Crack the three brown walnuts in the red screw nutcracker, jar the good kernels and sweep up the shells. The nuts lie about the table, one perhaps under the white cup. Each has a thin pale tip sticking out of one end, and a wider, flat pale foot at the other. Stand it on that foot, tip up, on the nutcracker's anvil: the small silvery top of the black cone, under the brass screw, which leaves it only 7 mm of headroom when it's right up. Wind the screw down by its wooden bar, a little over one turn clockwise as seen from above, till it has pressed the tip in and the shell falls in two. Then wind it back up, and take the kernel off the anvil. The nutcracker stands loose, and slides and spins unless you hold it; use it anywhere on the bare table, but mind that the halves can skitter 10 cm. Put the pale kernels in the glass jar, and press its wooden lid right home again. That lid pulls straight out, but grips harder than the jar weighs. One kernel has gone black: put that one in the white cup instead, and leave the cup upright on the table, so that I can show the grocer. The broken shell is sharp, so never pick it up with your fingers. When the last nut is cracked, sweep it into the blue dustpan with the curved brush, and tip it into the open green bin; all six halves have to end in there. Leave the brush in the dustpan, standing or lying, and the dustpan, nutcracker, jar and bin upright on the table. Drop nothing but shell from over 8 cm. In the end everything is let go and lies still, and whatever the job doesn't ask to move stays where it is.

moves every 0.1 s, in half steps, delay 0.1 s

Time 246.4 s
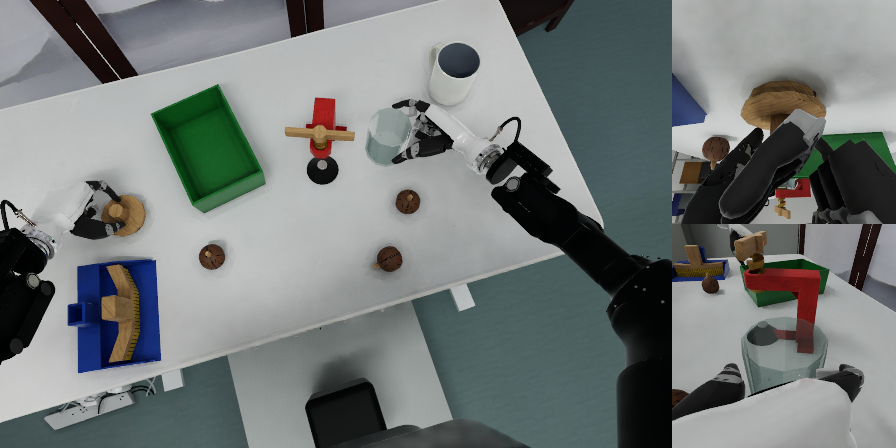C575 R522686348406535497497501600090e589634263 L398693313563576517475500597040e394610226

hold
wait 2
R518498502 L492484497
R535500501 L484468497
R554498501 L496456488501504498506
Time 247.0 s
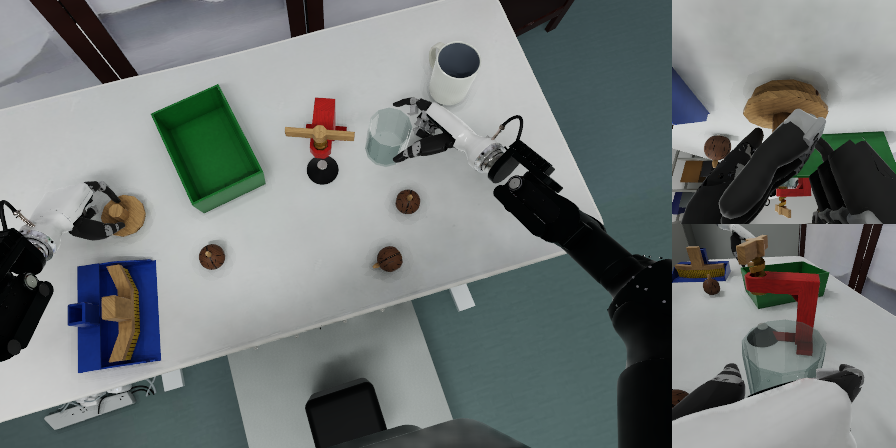C575 R525685348406534497496500600090e591632263 L397691313563576516475500597040e393609224

R563496502501498496500 L516456478501508496506
R530466504513486481496 L561478462503518492509
R490438505523476468500 L596498452503524491508
R465416509532468467494 L615510446500526487510
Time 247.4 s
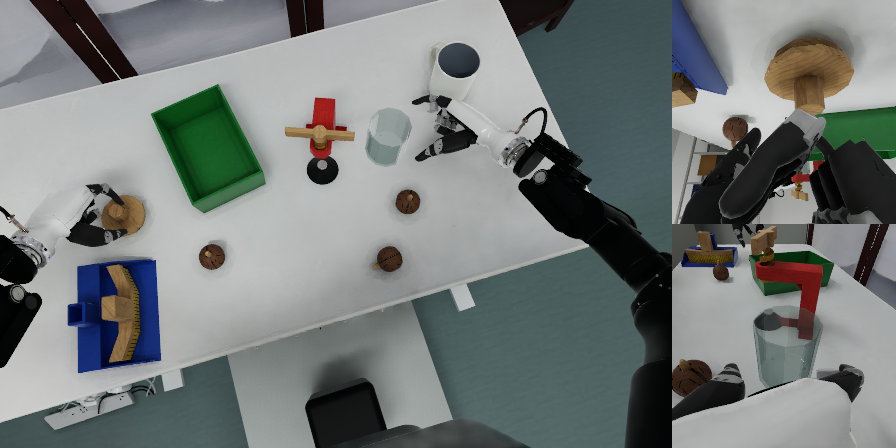C575 R531682348410543492489495599090e594628264 L406686307567573511484499599046e390604220

R463424509533468465495 L614512443500526487509
R457440509531470464492 L601512450499524489509
R451454509530468466494 L589512456499520491507
R446474509530468466492 L561508470500514494506
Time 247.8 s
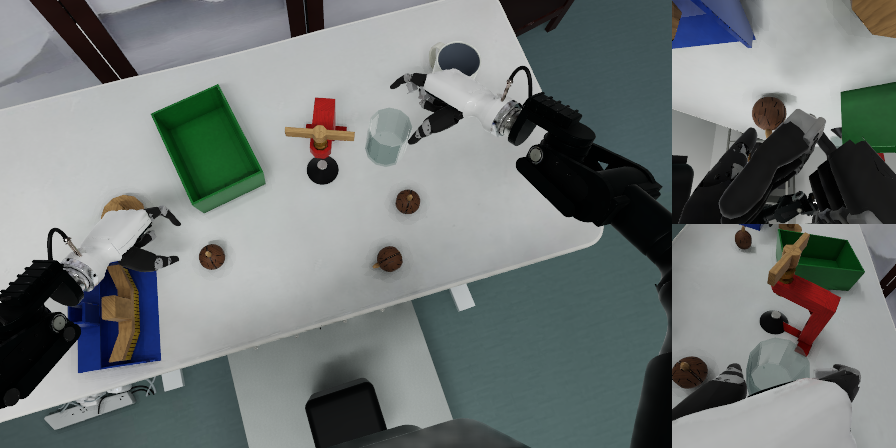C575 R522669349431571486460479589080e594618270 L431688296574567498504499600055e389604219

R440484509530468466494 L541506480499508496505
R437490506530468466492 L516504491
R435488506530468466494 L506502496
R433490505530468466492
